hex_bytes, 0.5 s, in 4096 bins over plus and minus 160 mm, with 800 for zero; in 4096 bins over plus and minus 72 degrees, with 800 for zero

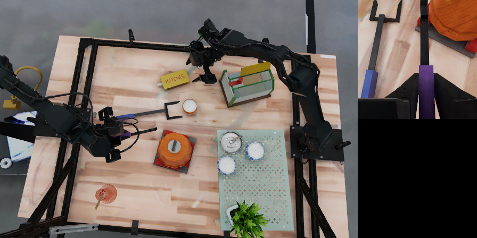R 57 956 446, -60 78 -18, 31 2 -95, 76. L -183 885 169, 59 79 13, 23 -1 -97, 13. Camera 1005, 1 97 25, 100 -1 0

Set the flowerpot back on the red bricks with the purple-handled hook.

8008008008008008000CC5F57CAA198C7803708FFF
